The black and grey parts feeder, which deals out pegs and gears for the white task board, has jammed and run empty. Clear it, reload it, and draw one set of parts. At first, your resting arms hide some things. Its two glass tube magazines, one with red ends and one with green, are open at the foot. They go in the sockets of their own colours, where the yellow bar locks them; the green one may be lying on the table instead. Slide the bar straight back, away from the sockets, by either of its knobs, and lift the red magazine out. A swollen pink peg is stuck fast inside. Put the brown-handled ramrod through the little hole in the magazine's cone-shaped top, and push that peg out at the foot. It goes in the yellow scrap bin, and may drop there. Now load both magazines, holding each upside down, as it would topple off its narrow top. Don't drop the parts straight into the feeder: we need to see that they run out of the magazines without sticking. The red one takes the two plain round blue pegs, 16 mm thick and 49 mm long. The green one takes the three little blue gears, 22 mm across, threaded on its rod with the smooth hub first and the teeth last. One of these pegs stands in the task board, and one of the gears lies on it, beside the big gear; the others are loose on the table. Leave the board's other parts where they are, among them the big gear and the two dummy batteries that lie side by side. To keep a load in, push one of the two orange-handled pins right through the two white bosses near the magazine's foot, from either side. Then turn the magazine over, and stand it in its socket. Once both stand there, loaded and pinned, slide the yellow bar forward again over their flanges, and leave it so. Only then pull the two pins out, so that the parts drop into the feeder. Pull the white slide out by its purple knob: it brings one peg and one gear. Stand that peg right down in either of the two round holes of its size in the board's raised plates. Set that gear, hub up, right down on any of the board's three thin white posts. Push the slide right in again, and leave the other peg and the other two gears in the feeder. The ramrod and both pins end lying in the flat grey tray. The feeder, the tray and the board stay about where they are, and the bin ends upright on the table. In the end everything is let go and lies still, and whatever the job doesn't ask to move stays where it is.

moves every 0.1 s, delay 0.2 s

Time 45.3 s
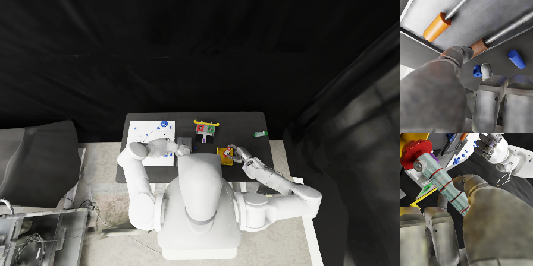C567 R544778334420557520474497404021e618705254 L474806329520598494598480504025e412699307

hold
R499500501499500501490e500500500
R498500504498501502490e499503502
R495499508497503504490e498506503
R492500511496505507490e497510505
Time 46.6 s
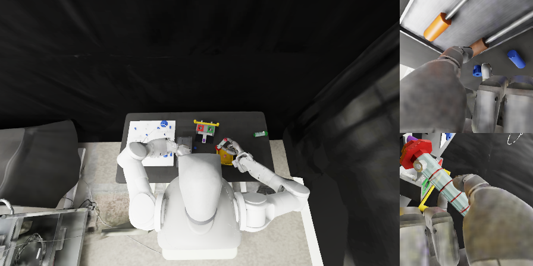C567 R534777349410532529459462417021e612719260 L474805329520598494598480504025e411699307

R473500519482511525490e480527508
R471499517482509526490e478527506
R470498516481509528490e476527505
R469498514480509530490e474527504
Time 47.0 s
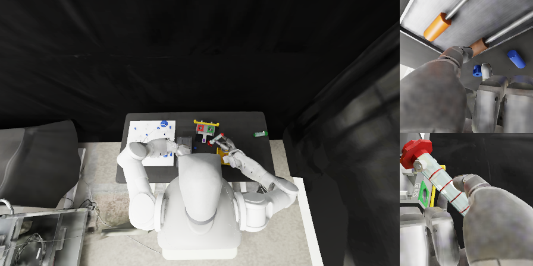C567 R523777358409508540467429437021e604730264 L474805329520598494598480504025e411699307

R469496513480508531490e472526503
R469495511480507532490e471524501
R470493510480506533490e470523500
R472492510480506533490e470521499
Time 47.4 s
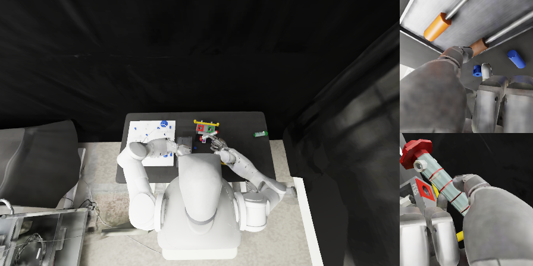C567 R511776364417482553498406465021e593741265 L474805329520598494598480504025e411699307

R474491509481506533490e469519498
R477490508483506533490e469518496
R480490508484505533490e470515496
R483490508484505532490e471513496
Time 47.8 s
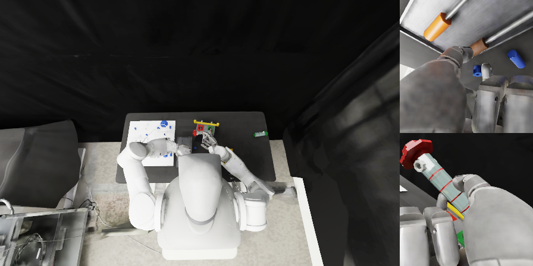C567 R501773369437463569543410491021e581749265 L474805329520598494598480504025e411699307

R486491508485505530490e472511495
R489492507487505528490e473510494
R492493506489505526490e476508494
R494494506490505524490e478506495
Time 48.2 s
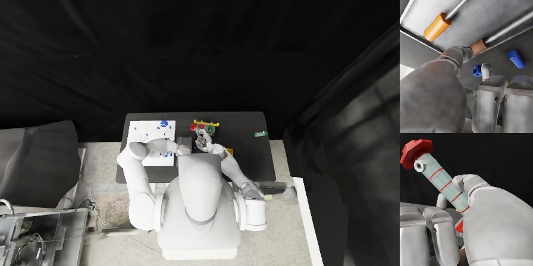C567 R494769372462457582579438504021e569755263 L474805329520598494598480504025e411699307

R496495505491504521490e481505496
R497497504493503518490e484504496
R499498503494503514490e487503497
R499498502496503510490e491502497
